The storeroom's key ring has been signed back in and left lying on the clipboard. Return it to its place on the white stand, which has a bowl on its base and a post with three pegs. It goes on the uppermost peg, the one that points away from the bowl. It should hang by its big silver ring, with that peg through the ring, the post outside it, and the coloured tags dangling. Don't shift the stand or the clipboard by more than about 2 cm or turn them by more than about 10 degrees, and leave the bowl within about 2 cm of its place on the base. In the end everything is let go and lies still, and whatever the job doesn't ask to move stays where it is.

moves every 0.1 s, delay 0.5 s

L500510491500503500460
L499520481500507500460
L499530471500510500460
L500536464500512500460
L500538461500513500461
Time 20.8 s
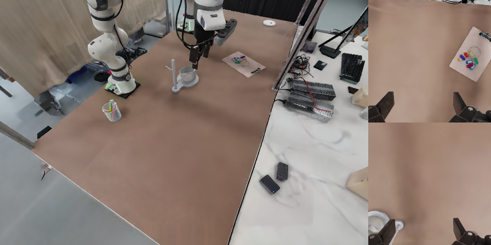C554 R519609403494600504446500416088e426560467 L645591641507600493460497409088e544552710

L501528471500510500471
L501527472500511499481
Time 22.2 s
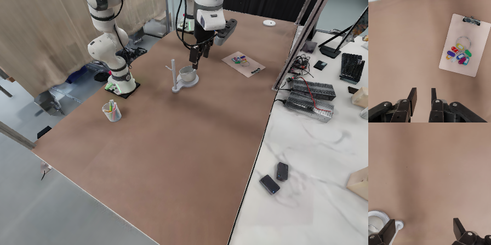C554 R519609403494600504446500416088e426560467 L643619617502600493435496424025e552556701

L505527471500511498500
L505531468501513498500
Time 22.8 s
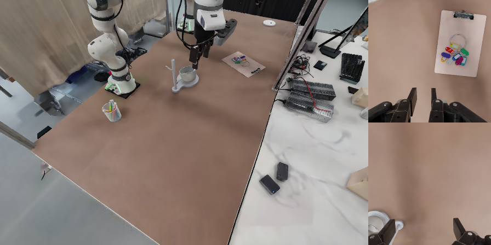C554 R519609403494600504446500416088e426560467 L642633606500600494424497435025e557560695

L506524472500510498500
L506526470500510498500
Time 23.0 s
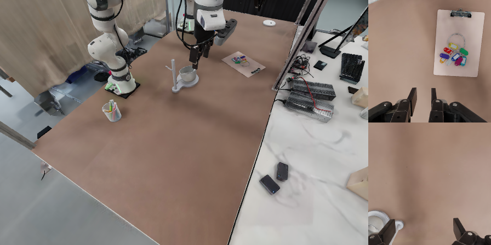C554 R519609403494600504446500416088e426560467 L642637603500600495422497438025e559561694

L507528469500511498500
L507531466500513498500
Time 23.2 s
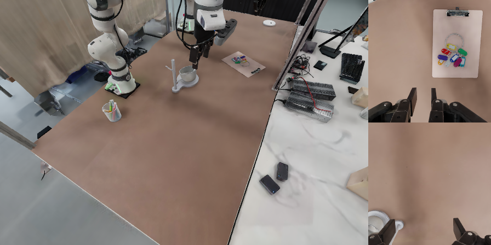C554 R519609403494600504446500416088e426560467 L641641600500600495419497442025e561563692

L506525472500511498500
L506527470500511499500
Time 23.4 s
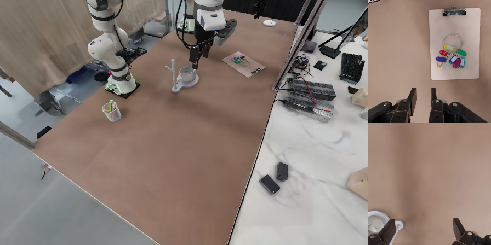C554 R519609403494600504446500416088e426560467 L641647595499600496415497447025e563566689

L506529469500511499500
L507533466500513498500
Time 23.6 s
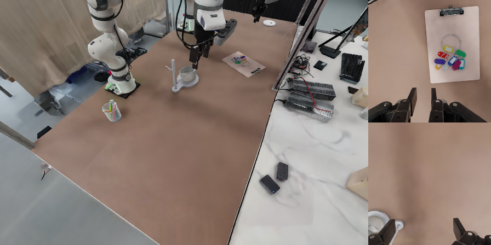C554 R519609403494600504446500416088e426560467 L641650593499600496414497450025e564567687

L507526472499510498500
L506529471499511498500
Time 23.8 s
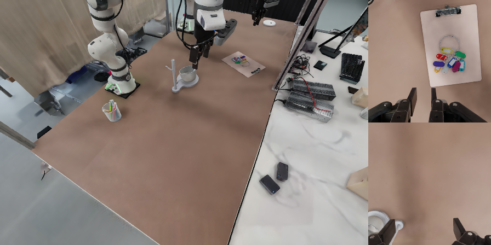C554 R519609403494600504446500416088e426560467 L641657588499600497411498455025e567571684

L506530471499511498500
L506534468500513498500
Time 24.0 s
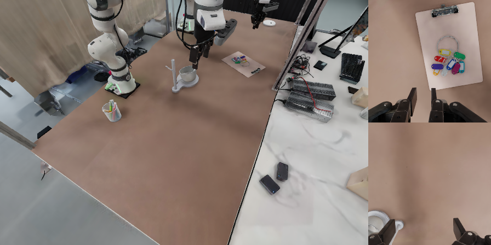C554 R519609403494600504446500416088e426560467 L641661586499600498409498459025e568574681

L506526473499510498500
L506530472499511498500
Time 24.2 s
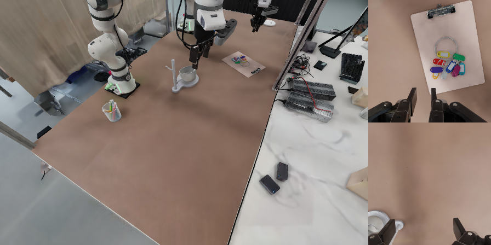C554 R519609403494600504446500416088e426560467 L641666582499600498407498464025e570577679

L506532472499511498500
L506537470500513498500
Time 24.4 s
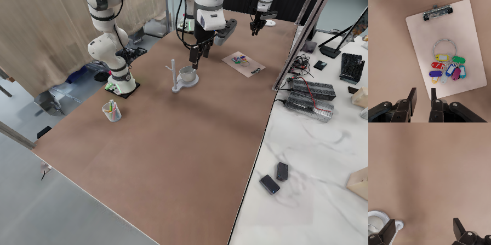C554 R519609403494600504446500416088e426560467 L641669580498600498406498467025e571580677

L506528474499510498500
L506532474499510499500
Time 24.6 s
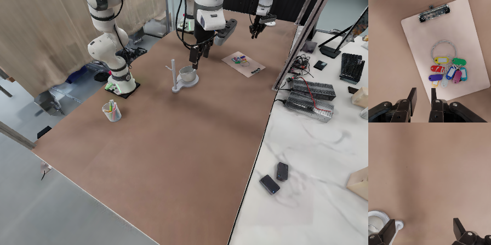C554 R519609403494600504446500416088e426560467 L640676576498600499404498473025e573584674

L507534475499511498500
L507536475499512498500
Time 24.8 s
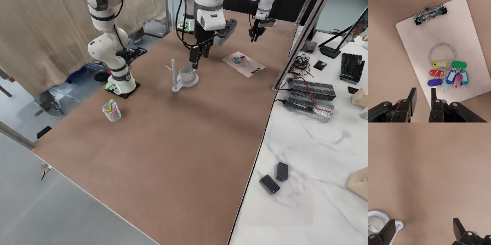C554 R519609403494600504446500416088e426560467 L640679574498600499403498476025e574587672

L506530478499510498500
L506528480499509498500
